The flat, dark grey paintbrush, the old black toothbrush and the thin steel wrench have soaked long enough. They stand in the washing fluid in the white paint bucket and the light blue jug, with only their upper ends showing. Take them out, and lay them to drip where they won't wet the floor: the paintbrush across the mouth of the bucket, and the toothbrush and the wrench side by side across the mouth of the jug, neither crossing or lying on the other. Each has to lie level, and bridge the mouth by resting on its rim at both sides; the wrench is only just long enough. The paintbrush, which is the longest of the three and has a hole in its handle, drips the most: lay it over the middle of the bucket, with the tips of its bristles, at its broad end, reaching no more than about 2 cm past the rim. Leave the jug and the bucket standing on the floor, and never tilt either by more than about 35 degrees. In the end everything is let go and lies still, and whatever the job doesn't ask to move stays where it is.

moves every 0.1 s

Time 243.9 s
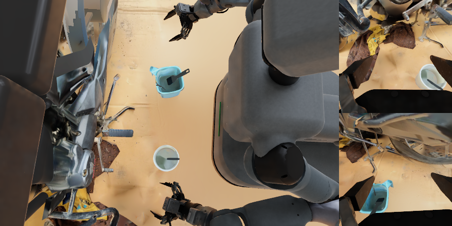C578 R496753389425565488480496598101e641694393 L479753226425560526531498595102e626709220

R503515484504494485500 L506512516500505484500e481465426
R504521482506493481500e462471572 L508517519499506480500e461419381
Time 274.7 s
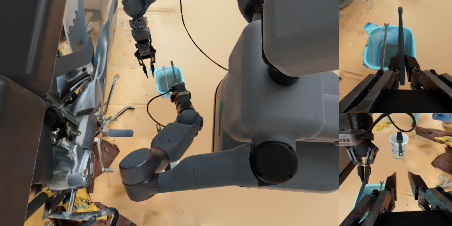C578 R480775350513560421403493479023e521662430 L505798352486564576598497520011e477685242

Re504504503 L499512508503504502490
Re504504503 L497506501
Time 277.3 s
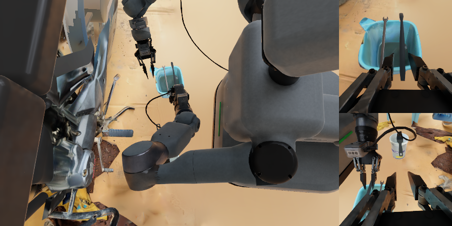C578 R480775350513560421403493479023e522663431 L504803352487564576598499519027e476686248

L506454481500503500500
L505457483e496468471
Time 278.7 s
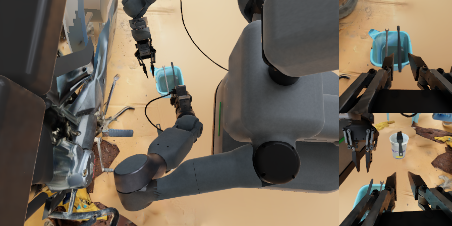C578 R480775350513560421403493479023e522663431 L506787345488563576599499516027e475674237

hold
hold
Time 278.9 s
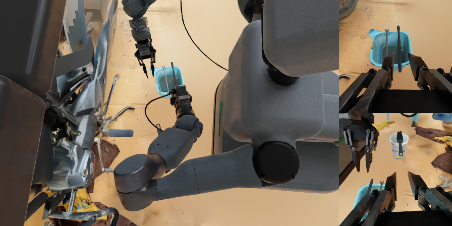C578 R480775350513560421403493479023e522663431 L506787345488563576599499516027e475674237

hold
hold
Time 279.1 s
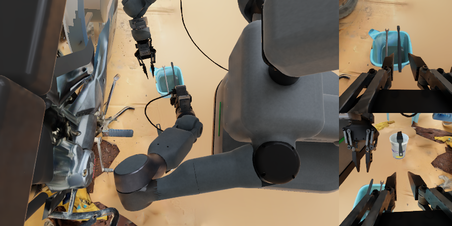C578 R480775350513560421403493479023e522663431 L506787345488563576599499516027e475674237

done
